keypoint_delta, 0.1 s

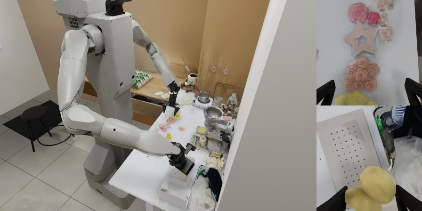R 132 819 635, 29 90 31, 74 0 -68, 61. L 91 944 1267, -21 91 -36, -88 -1 48, 89. Base. Camera 1026, 0 56 83, 100 0 0

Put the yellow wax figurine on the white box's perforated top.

R500500500530500473470500528 L500500500500500499501500500 B507502497
